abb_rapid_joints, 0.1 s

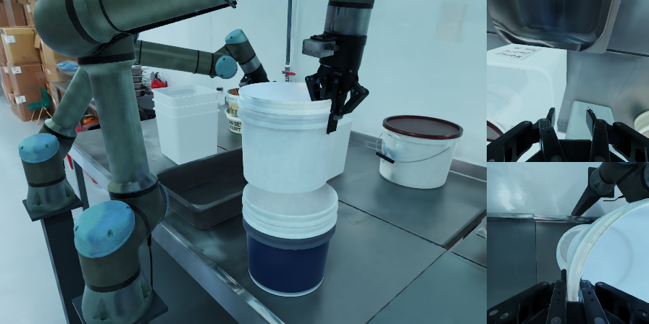R joints 39 -94 81 -73 -87 -50, 387 -544 416, 0 10 -99, 0 99 10, 15. L joints 64 -56 66 -134 -83 -31, 838 81 287, 54 -12 -84, -7 98 -18, 52. Camera -170 -956 611, 59 71 -38, 77 -64 0
T_ROB_R: MoveAbsJ [39.3,-94.2,80.8,-72.7,-86.8,-50.2], vmax, fine, tool0;
T_ROB_R: g_MoveTo 15.2;
T_ROB_L: MoveAbsJ [63.6,-55.8,66.1,-133.5,-82.8,-30.5], vmax, fine, tool0;
T_ROB_L: g_MoveTo 52.4;

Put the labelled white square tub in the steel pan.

T_ROB_R: MoveAbsJ [45.6,-97.8,79.9,-68.9,-86.2,-43.9], vmax, fine, tool0;
T_ROB_R: g_MoveTo 0.0;
T_ROB_L: MoveAbsJ [63.4,-45.7,52.1,-130.2,-83.7,-31.5], vmax, fine, tool0;
T_ROB_L: g_MoveTo 50.0;
